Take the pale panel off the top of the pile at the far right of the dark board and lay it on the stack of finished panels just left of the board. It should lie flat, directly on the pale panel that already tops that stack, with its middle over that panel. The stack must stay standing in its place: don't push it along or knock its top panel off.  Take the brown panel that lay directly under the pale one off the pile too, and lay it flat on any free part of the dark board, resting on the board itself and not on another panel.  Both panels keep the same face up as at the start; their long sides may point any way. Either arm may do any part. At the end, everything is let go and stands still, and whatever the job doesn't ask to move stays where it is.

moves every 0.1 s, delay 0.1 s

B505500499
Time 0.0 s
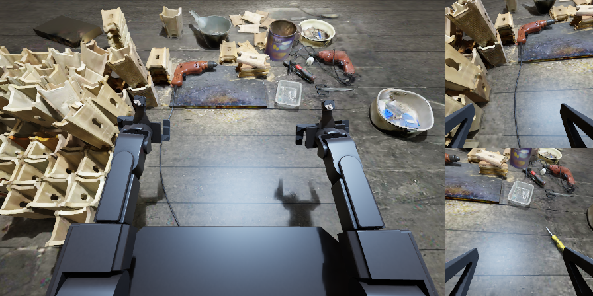C560 R575633347510555583599483499099e581608230 L440631352493552585599514500099e432608234

L501502499 B510500495
L501502499 B515500491
L501502499 B519501490
B521501490
B521501489
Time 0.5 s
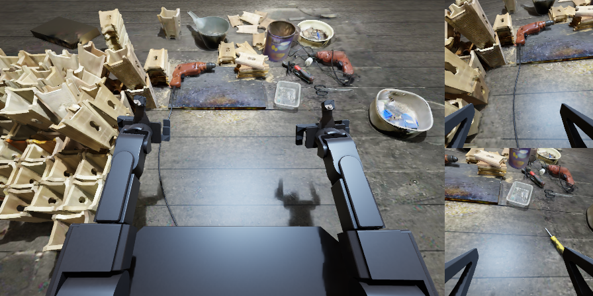C560 R575633347510555583599483499099e581608230 L440631352493552585599514500099e432608234

B521501489
B521501489
B521501489
B521501489
B521501489
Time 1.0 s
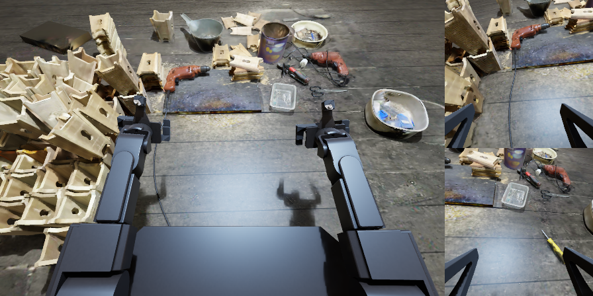C560 R575633347510555583599483499099e581608230 L440631352493552585599514500099e432608234

B521501489
B521501489
B521501489
B521501489
B521501489
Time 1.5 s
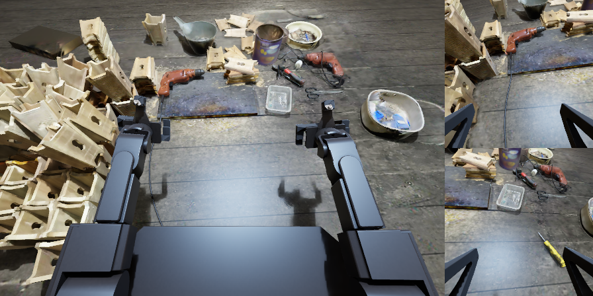C560 R575633347510555583599483499099e581608230 L440631352493552585599514500099e432608234

B521501489
B521501489
B521500489
B521500489
B521500489
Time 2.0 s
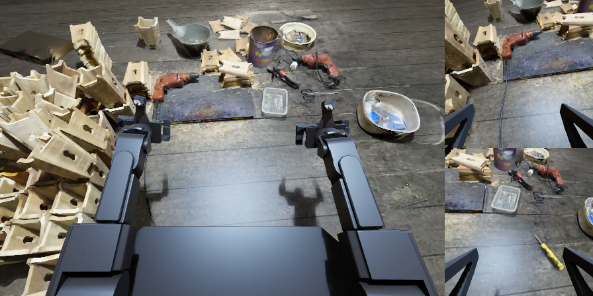C560 R575633347510555583599483499099e581608230 L440631352493552585599514500099e432608234

B521500490
B521500489
B522500489
B522500489
B522499489
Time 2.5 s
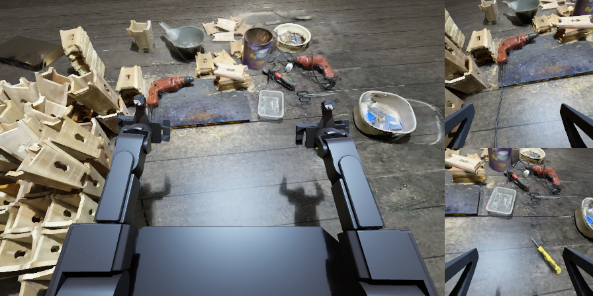C560 R575633347510555583599483499099e581608230 L440631352493552585599514500099e432608234

B522499489
B521499489
B521500489
B521500489
B521500489
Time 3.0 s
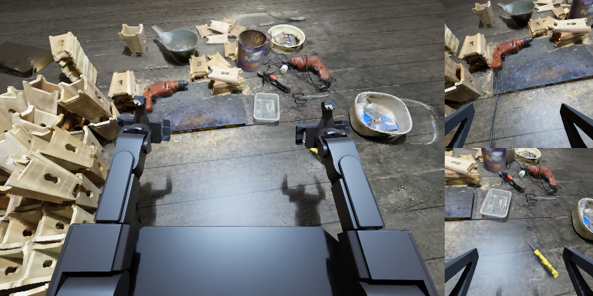C560 R575633347510555583599483499099e581608230 L440631352493552585599514500099e432608234

B521500489
B521500489
B521500489
B521500489
B521499489
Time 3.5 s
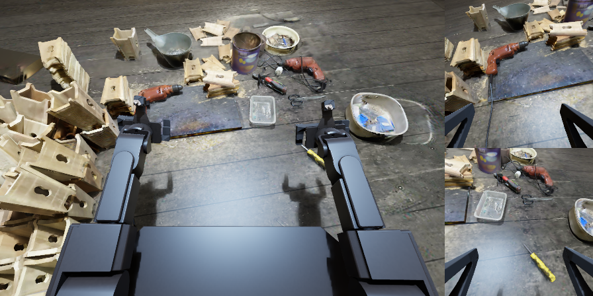C560 R575633347510555583599483499099e581608230 L440631352493552585599514500099e432608234

B522499489
B522499489
B522500489
B522500489
B521500489
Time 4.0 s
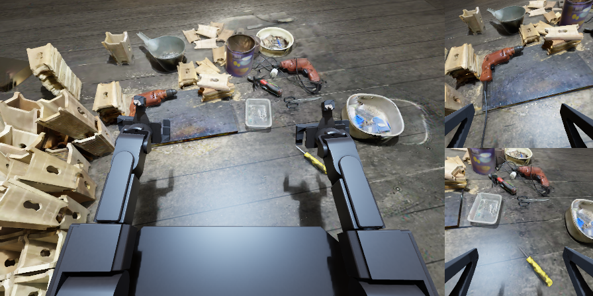C560 R575633347510555583599483499099e581608230 L440631352493552585599514500099e432608234

B521500489
B521500489
B521500489
B521500489
B521500489
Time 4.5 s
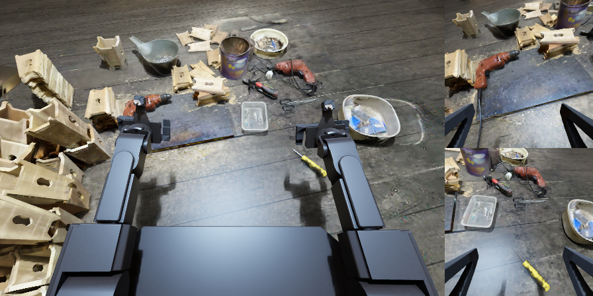C560 R575633347510555583599483499099e581608230 L440631352493552585599514500099e432608234

B521500490
B521500490
B522500489
B522500489
B522500489
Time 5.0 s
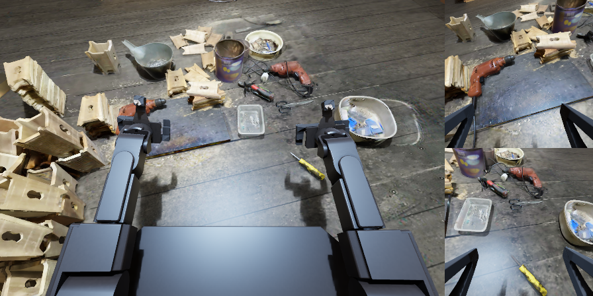C560 R575633347510555583599483499099e581608230 L440631352493552585599514500099e432608234

B522500489
B521500489
B521500489
B521500489
B521500489
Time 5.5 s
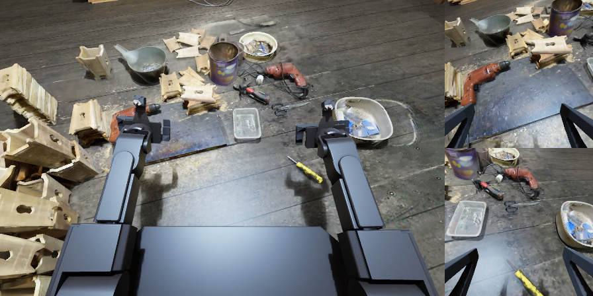C560 R575633347510555583599483499099e581608230 L440631352493552585599514500099e432608234

B521500489
B521500489
B521500489
B522500489
B522500489
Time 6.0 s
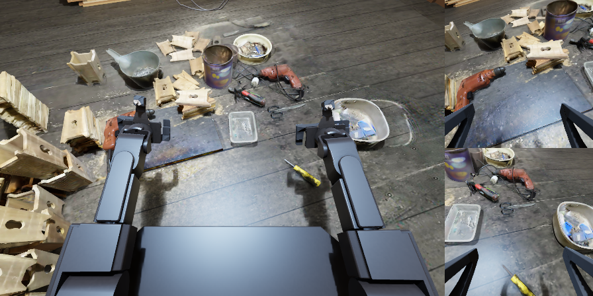C560 R575633347510555583599483499099e581608230 L440631352493552585599514500099e432608234

B522500489
B522500489
B521500489
B521500489
B521500489
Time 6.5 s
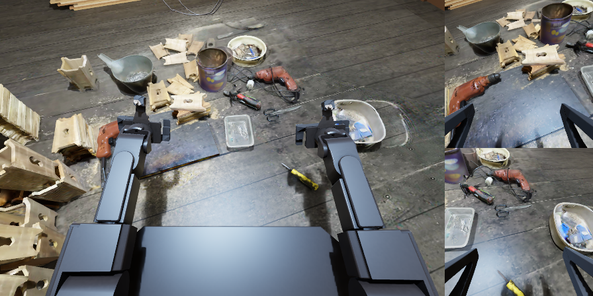C560 R575633347510555583599483499099e581608230 L440631352493552585599514500099e432608234

B521500489
B521500489
B521500490
B522500490
B522500489
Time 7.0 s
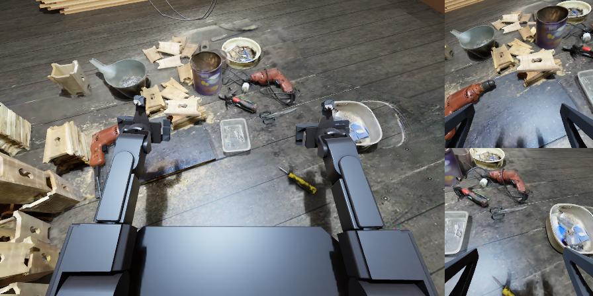C560 R575633347510555583599483499099e581608230 L440631352493552585599514500099e432608234

B522500489
B522500489
B521500489
B521500489
B521500489
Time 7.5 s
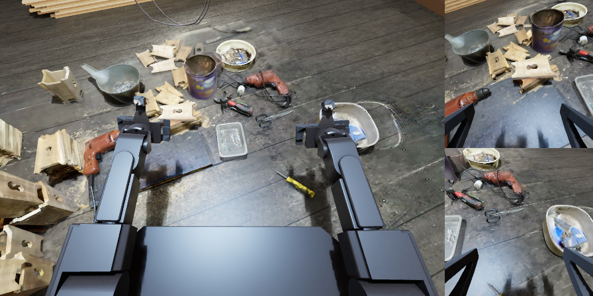C560 R575633347510555583599483499099e581608230 L440631352493552585599514500099e432608234

B521500489
B521500489
B521500489
B522500489
B522500489
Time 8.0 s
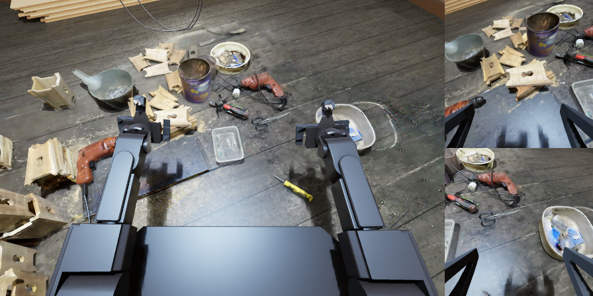C560 R575633347510555583599483499099e581608230 L440631352493552585599514500099e432608234

B522500489
B522501489
B521501489
B521501489
B521500489
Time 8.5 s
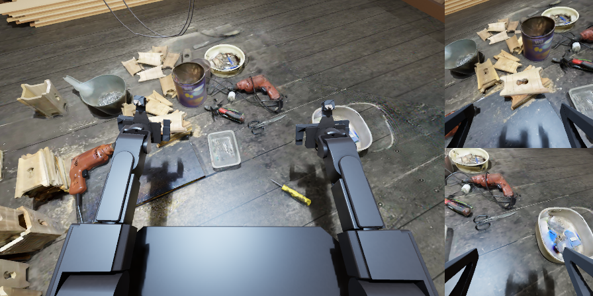C560 R575633347510555583599483499099e581608230 L440631352493552585599514500099e433608234

B521500489
B521500489
B522500489
B522500489
B522500489
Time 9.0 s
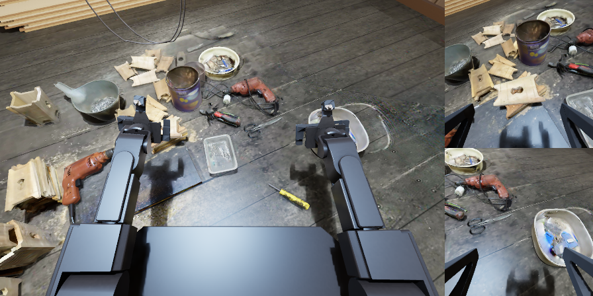C560 R575633347510555583599483499099e581608230 L440631352493552585599514500099e432608234

B522501489
B521501490
B521501490
B521500489
B521500489
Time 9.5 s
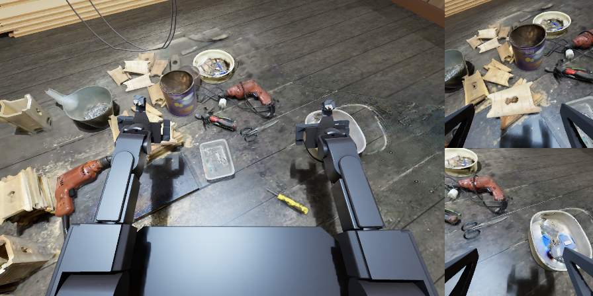C560 R575633347510555583599483499099e581608230 L440631352493552585599514500099e432608234

B521500489
B521500489
B522501489
B522501489
B522501489
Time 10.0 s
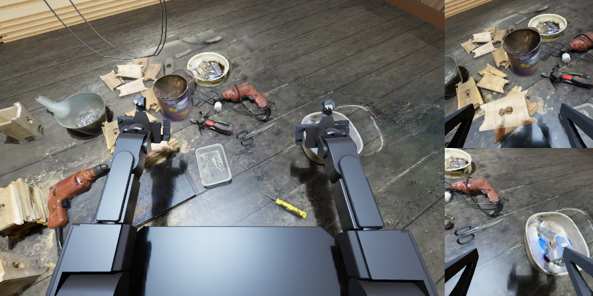C560 R575633347510555583599483499099e581608230 L440631352493552585599514500099e432608234

B522501489
B521500489
B521500489
B521500489
B521500489
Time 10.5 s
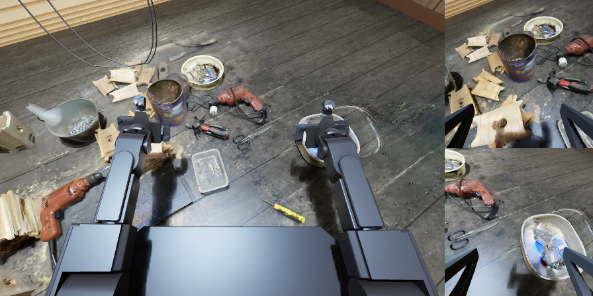C560 R575633347510555583599483499099e581608230 L440631352493552585599514500099e432608234

B521501489
B522501489
B522501489
B522501489
B522500489
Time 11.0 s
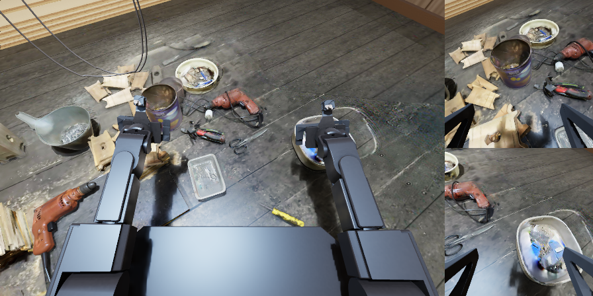C560 R575633347510555583599483499099e581608230 L440631352493552585599514500099e432608234

B516500492
B511500496
B506500498
hold
hold
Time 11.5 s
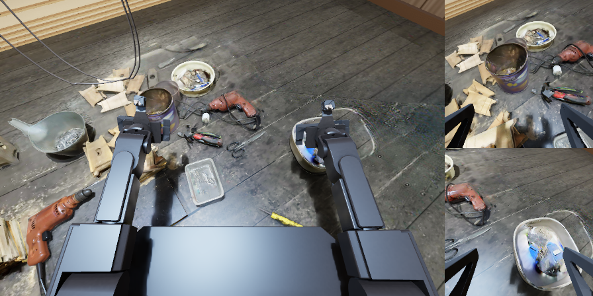C560 R575633347510555583599483499099e581608230 L440631352493552585599514500099e432608234

hold
L493504498496506501500
L486508495492511502500
L469510494490513506500
L463512495489513507500
L465512497489514507500
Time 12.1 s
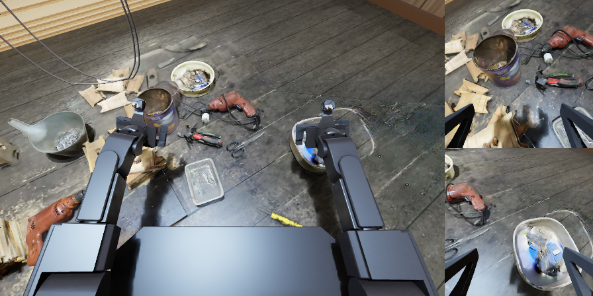C560 R575633347510555583599483499099e581608230 L438635349506561579597515481099e423605234

L469510498490515506500
L468512497489514506500
L466514496488514506500
L468515497489514505500
L466515497489513506500
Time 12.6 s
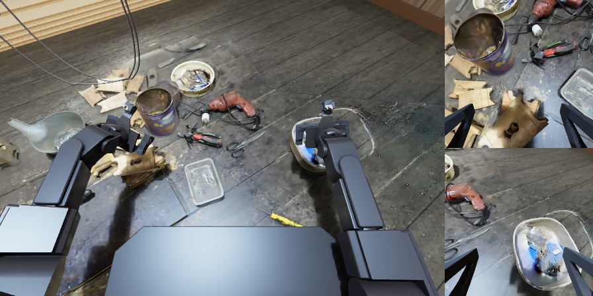C560 R575633347510555583599483499099e581608230 L428642346523577560584515448099e405594242

L467516496488513506500
L468516496488514505500
L467516497488513505500
L465517496488513506500
L467519495487513506500
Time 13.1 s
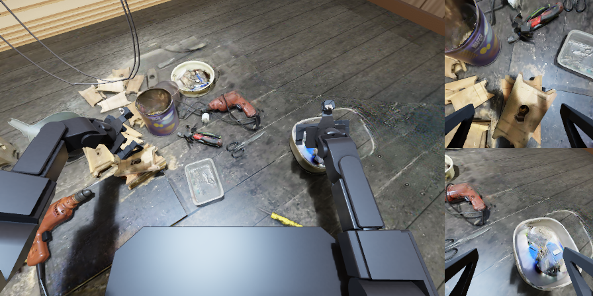C560 R575633347510555583599483499099e581608230 L420649344532586539566509426099e397583255

L467519495487512507500
L469519495487512506500
L471521494487512506500
L476523494486512506500
L487508494486513505500
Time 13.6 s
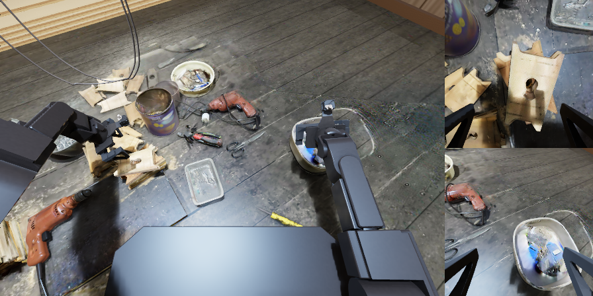C560 R575633347510555583599483499099e581608230 L410659342532594514543499410099e400568277

L489502493489508505500
R499500502503499500500 L483505505500501503500e523493526
R501509499 L492514494496496503500e513506511
R501506500 L495515493
R502504501 L495515495
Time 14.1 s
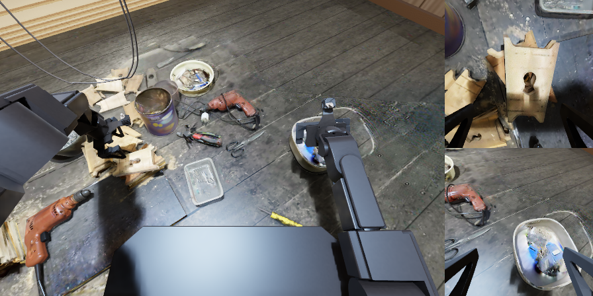C560 R574631347510555583599483500099e581608230 L408658342529596502533492406099e413560294

L496515495
R502500501 L494503495496503501500
R503499501 L495502495496503501500e503504506
R503498501 L496503501e500505503
R503496501 L499504507
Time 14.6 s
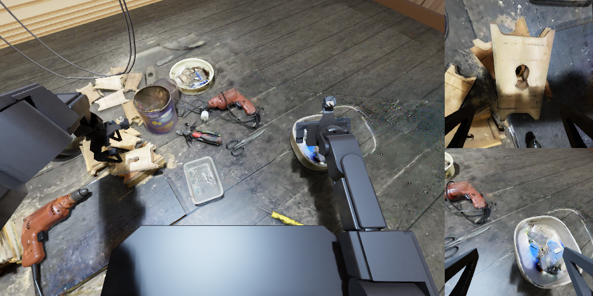C560 R574629347509556582599484500099e581608230 L407659338526596495531487406099e414560295

R504498502 L498507505
R504499502 L497508505
R504498502 L497507505
R504497503 L497497504499503500500
R504498503 L496497504499503500500e500502504
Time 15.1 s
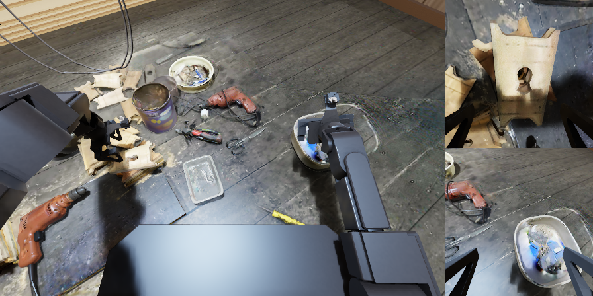C560 R574626346509556582599484500099e581608230 L407658338528596495531486406099e414559295

R504497503 L495500507
R504495503 L498506506
R504496504 L498510503
R504499503 L498510503
R503499503 L498505502500502501500
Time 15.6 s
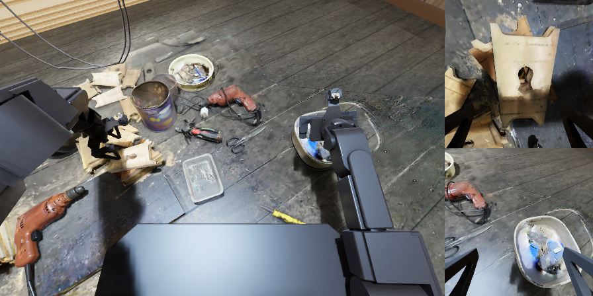C560 R574623347509556582599484500099e581607231 L407656339527596494529486405099e414558296

R504498503 L498507502
R504497502 L499505502
R504495503 L501504502
R504497502 L502504498502500502500e465515472
R504496502 L500503495504499503500e451520457
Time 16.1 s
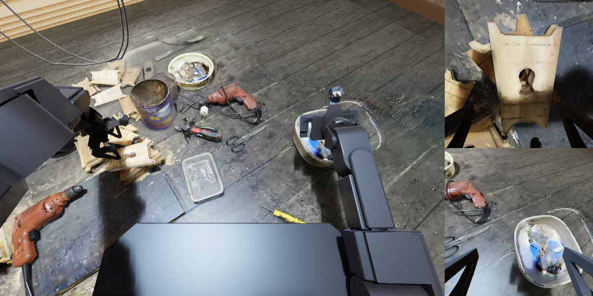C560 R574621346509556582599484500099e582608231 L407656339525597493528486405099e414558295

R504495503 L500503494508502499500
R503495503 L498506488506502501500
R503494503 L503506491505501501500
R503494502 L506502496504501499500
R503494502 L499503494504500501500
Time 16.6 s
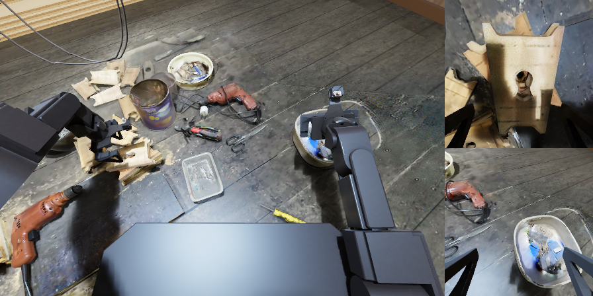C560 R574621347509556582599484500099e582607231 L409656337522598501527494404099e400566280

R503495502 L497504492505499502500
R503495502 L497506487503500501500
R503495502 L496505489
R503495502 L495501497
R503495502 L495500499
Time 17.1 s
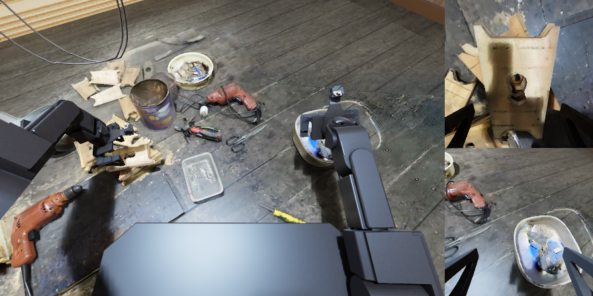C560 R574621347509556582599484500099e582607231 L410658335520598505527500404099e397569273

R503495502 L494500498
R503496502 L494500498
R503498502 L494500498
L494500498
L494500498
